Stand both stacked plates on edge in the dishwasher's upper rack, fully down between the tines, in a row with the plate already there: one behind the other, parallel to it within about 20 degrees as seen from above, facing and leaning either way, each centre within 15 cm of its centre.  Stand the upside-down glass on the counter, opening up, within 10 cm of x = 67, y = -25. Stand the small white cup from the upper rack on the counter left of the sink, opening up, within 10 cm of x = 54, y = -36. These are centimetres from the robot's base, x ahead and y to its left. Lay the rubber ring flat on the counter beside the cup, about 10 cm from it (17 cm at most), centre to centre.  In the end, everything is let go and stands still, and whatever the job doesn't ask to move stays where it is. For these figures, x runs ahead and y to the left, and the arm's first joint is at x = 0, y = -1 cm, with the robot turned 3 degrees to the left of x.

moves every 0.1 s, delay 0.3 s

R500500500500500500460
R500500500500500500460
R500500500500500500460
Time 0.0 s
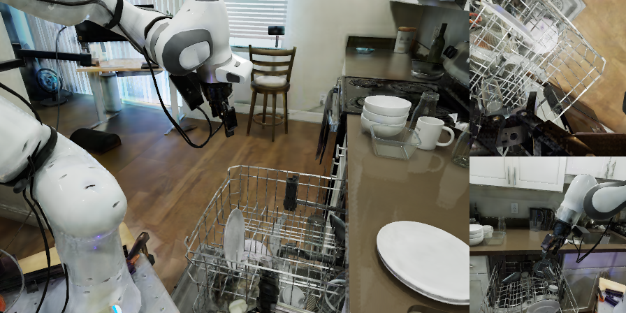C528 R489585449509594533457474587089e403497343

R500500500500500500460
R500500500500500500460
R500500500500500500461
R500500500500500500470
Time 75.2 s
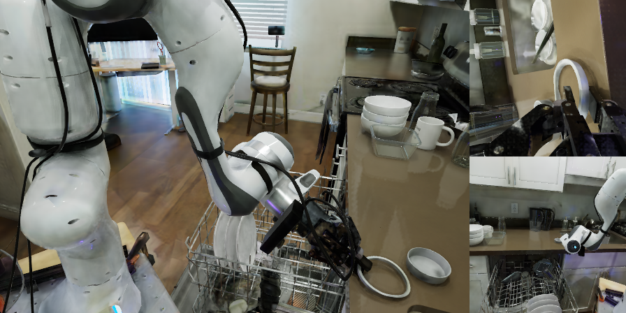C528 R561619354572542444467591526021e451496366

R498499498
R498499498
R498499499
R498499499
R491498504
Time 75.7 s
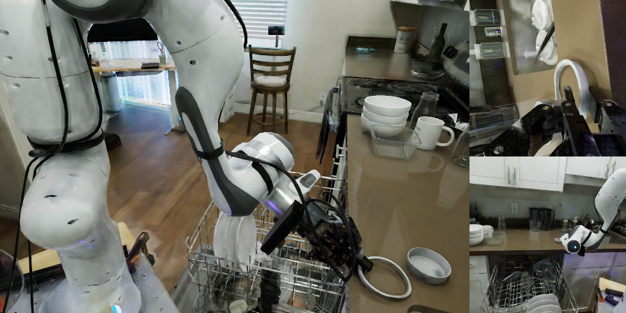C528 R561619354572542444467591526021e450496366

R484497510
R477492521
R470487531
R468482540499500500500
R469477543498499501500
R474477536497499502500
R479483537494496506500
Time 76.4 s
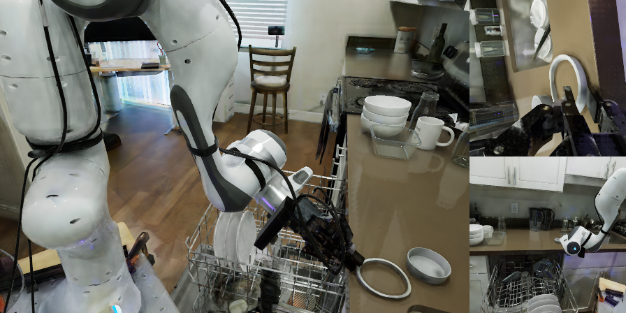C528 R557618359572541444468591526021e448495367

R483489539491493510500
R488497543488490514500
R492502547485487516500
R497505549484486518540
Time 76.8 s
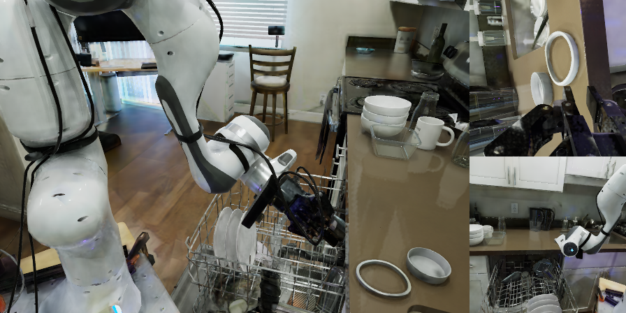C528 R552614371573541446466591523021e442494369

R500509551484485519540
R501513553484485520540
R502517554484484521540
R502519556484484522540
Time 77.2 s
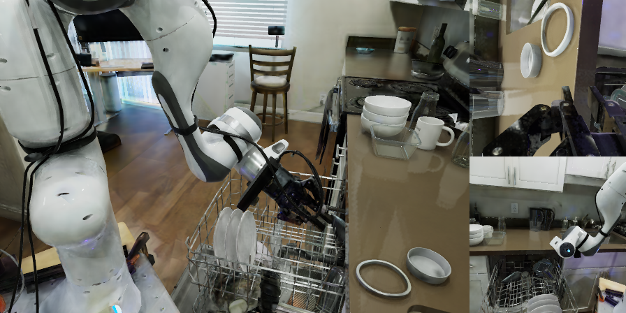C528 R549614384574544450452587505029e442494370

R502520557484484522536
R503520557485484522526
R502520558485484522517
R502520558485484522507
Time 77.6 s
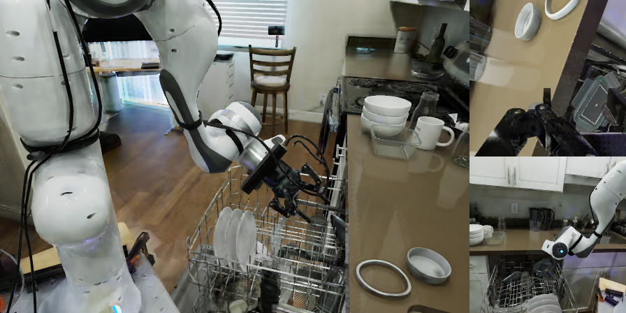C528 R549617397574549454438577483067e445495374

R502520558485484522500
R502522558485484522500
R503524557485484522500
R504528556485484522500
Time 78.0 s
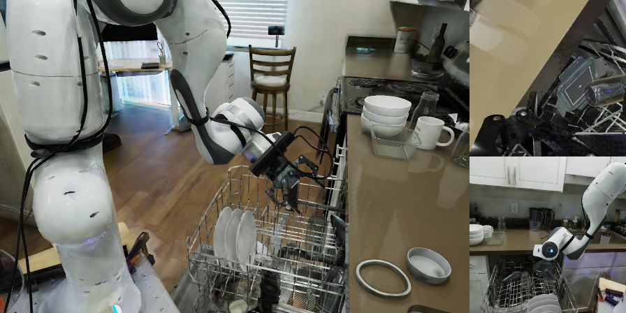C528 R550621411571555457430560461089e451498379

R504531554485484521500
R503525541489489516500
R503528539489489516500
R504530539488488517500
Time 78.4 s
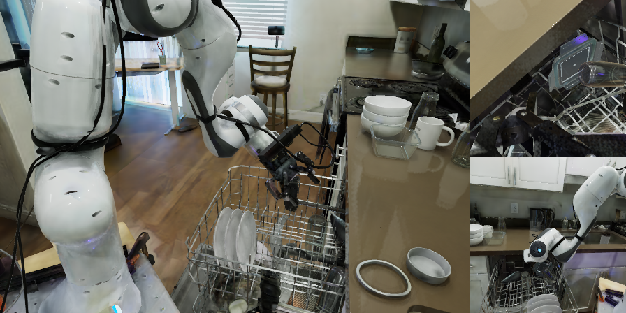C528 R551627425567561459429539442089e457502384

R503524533490491514500
R503528536489490515500
R503532538488489516500
R502528534490491514500
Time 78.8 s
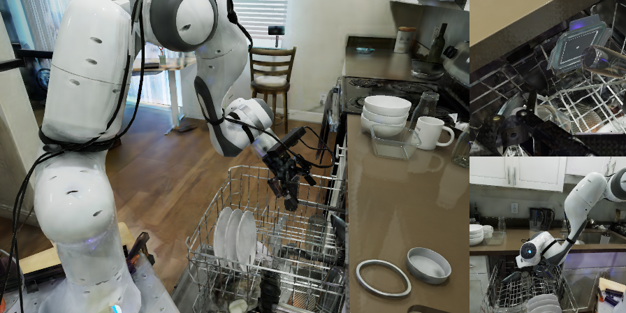C528 R553634434564566460433523430089e465507389

R503531536489490515500
R503534538488489516500
R502529533489490514500
R505532530491492513500
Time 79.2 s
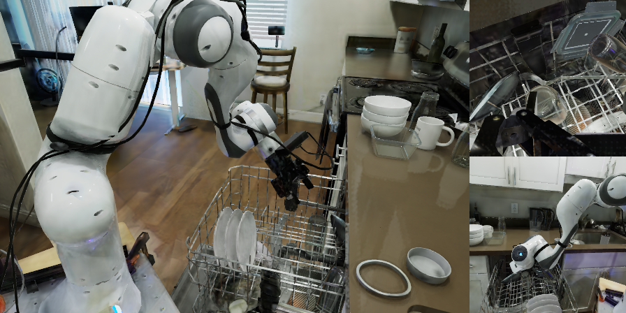C528 R554641442560569460439508421089e471514394

R506532525492493512500
R507531521493494511500
R507528517494496509500
R506524513496497507500
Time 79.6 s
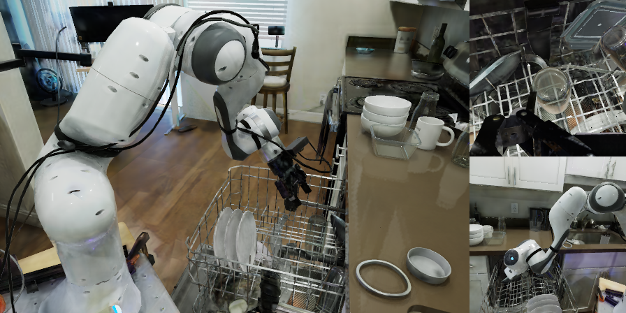C528 R556649448556572459447493416089e477521398

R505519511497498506500
R504515509498498505500
R504512507498499504500
R504510507498499504500
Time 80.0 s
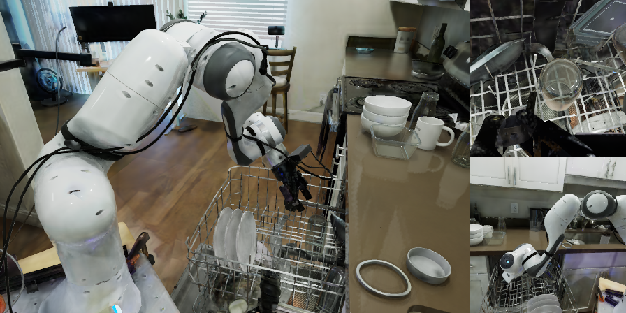C528 R559657450554573458451486414089e481528401

R504510507498499504500
R504510507498498504500
R503510507499498504500
R501507507499499503500
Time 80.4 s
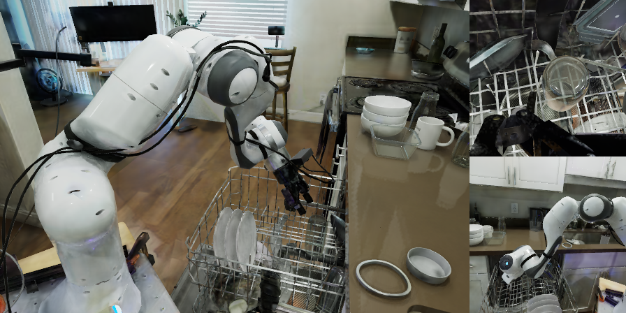C528 R561660450553573457452484414089e483531402

R500505507499499503500
R500503508
R499502508
R499502507
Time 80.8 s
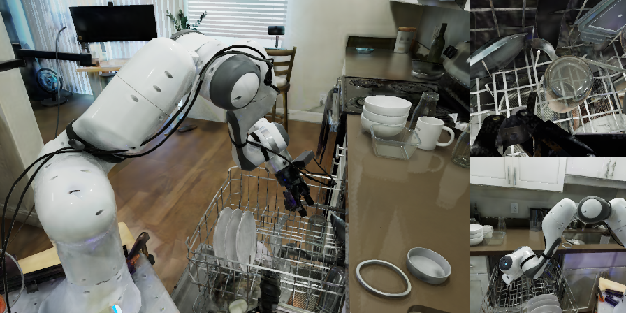C528 R562662450552573457452483414089e484533402

R499502507
R498502506
R497502505
R497501504
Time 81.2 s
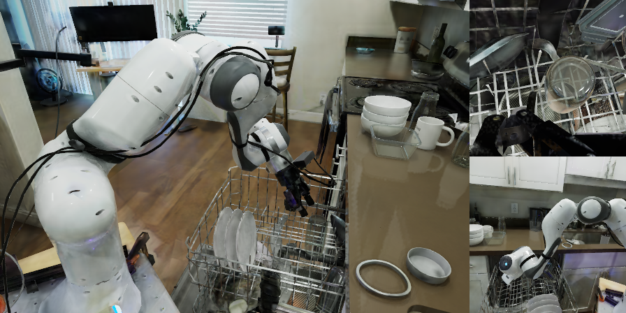C528 R562662451552573457453482413089e484533402

R497500502
hold
hold
hold
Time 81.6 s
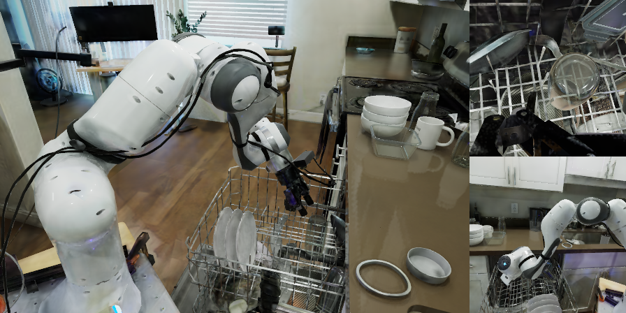C528 R562663452551574457454481413089e484534403

hold
R504506495501501499500
R508513490502503498500
R513520486503504498500
R516525485504504497500
R516524489505503497500
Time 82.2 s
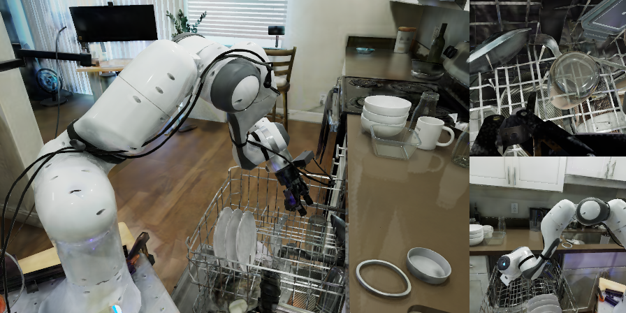C528 R562663452551574456454481414089e484535403

R516522493505501497500
R515519496505500497500
R513516498504499498500
R512514500504499498500
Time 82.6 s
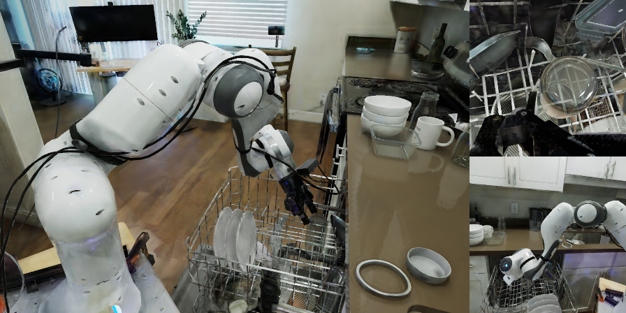C528 R565668446549574454450481416089e486538403

R511511501504498498500
R511511501504498498500
R510511500504498498500
R510511500504498498500
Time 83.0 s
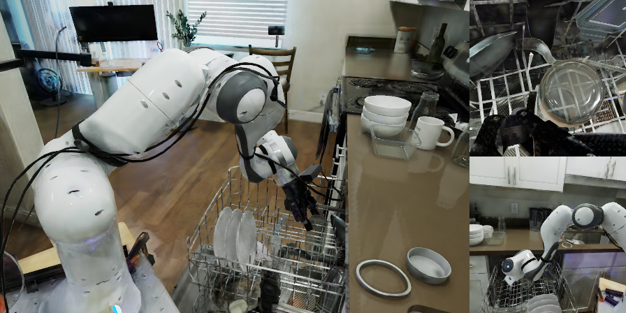C528 R567672444549574454449481416089e488540403

R509510501504498498500
R508508502504499498500
R506506503504499498500
R506504504504499498500
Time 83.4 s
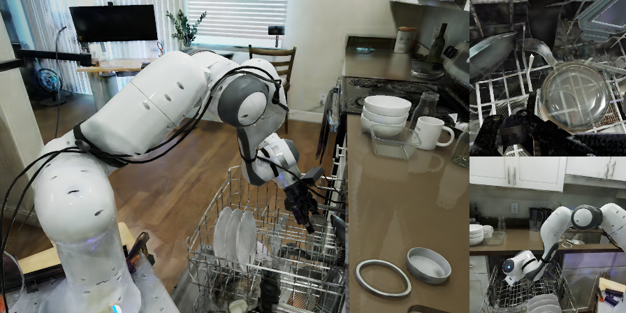C528 R568674443549574454449481416089e489542403

R505504503504499498500
R505504503503498498500
R504504502503499498500
R502503501502499499460
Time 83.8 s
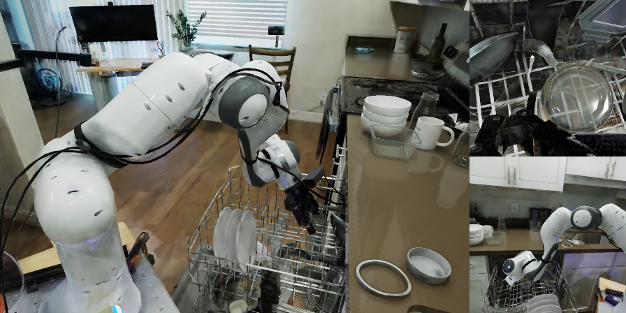C528 R569675443549574454449482416089e489543403

R500501500501500499460
R500499500500500500460
R499498500500500500460
R499498500500500500460
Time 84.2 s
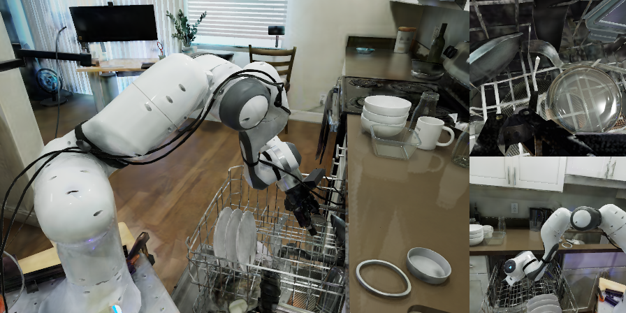C528 R570676444551574457450485415080e490543402

R499498500500500500460
R499498500500500500460
R499498500
R499498500
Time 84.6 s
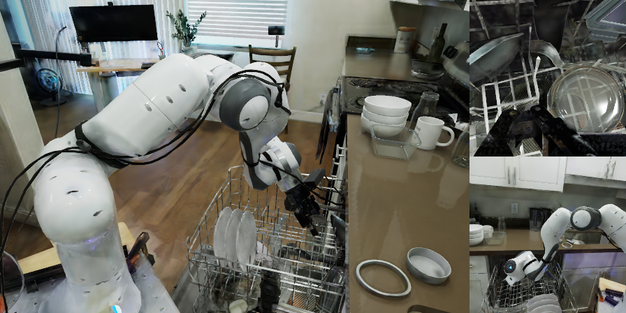C528 R570676444551574457450485415069e490543402

R499498500
R499498500
R499498500
R499498500
R499498500
R499498500
R499498500
R499498500
R499498499
R499498499
R499498499
R499498499
R499498499
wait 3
R500488502
R500477504
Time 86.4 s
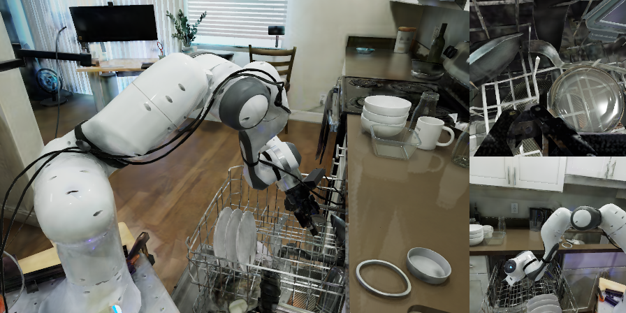C528 R570676444551574457450485415069e490543402

R498461506
R495449505
R491436504500501501490
R487427502500502502490
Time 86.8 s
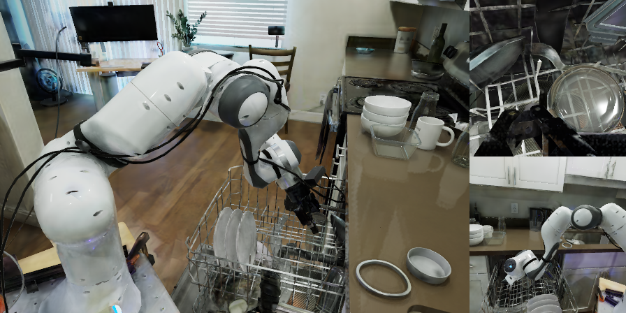C528 R571673445552574458450486415069e489541402

R483421499501503502490
R481418496501503502490
R480417494500503502490
R480417491500503502490
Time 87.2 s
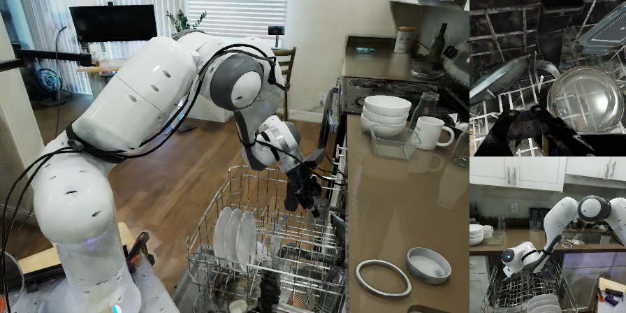C528 R570656447552575459448489415069e484530399

R481418491500503502490
R482419491500503502490
R486423487500503502490
R490427485500503502490
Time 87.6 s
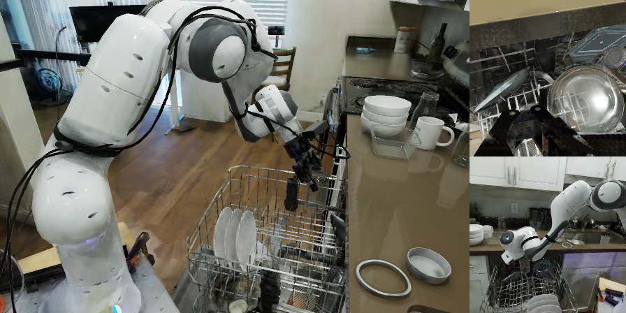C528 R566632449551576459445493417069e475516393

R499437477501502502490
R506446471501503502490
R515460465501503502490
R520470462501502503490
